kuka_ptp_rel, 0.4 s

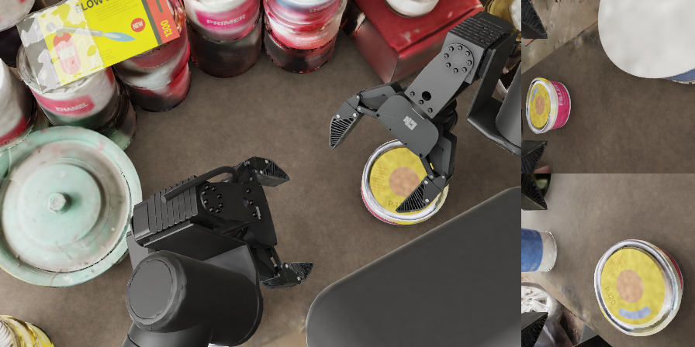R joints -11 -50 37 -115 -170 -15 -72, 279 -120 134, -20 53 -82, -93 -36 -1, 108. L joints -6 24 -44 -120 143 -41 77, 269 -25 128, -9 -55 -83, 99 -15 -1, 108. Camera 105 100 1107, 24 -10 -96, -40 -92 0

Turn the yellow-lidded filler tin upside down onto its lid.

R: PTP_REL {A1 9.36, A2 -1.00, A3 -10.78, A4 2.28, A5 -0.01, A6 4.17, A7 0.48}
R: GRIP(107.6)
L: PTP_REL {A1 -9.78, A2 -3.77, A3 -7.85, A4 9.59, A5 4.96, A6 1.76, A7 -2.46}
L: GRIP(107.8)
